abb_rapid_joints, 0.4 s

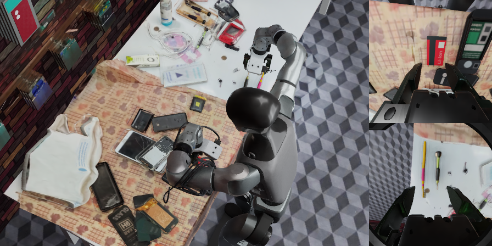R joints -59 -102 86 33 15 -50 56, 167 -387 100, -1 8 -100, 98 18 0, 65. L joints -89 34 -93 -2 8 -9 -72, 203 9 29, -14 -1 -99, -5 100 0, 48. Camera -142 765 1684, 24 -45 -86, -88 -47 0
T_ROB_R: MoveAbsJ [-59.1,-102.4,85.7,33.0,15.1,-50.1,55.6], vmax, fine, tool0;
T_ROB_R: g_MoveTo 65.1;
T_ROB_L: MoveAbsJ [-89.1,33.7,-92.6,-1.6,7.7,-9.4,-71.9], vmax, fine, tool0;
T_ROB_L: g_MoveTo 48.0;

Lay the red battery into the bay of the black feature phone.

T_ROB_R: g_MoveTo 65.5;
T_ROB_L: MoveAbsJ [-87.4,32.6,-94.0,0.9,9.3,-10.3,-70.2], vmax, fine, tool0;
T_ROB_L: g_MoveTo 47.0;
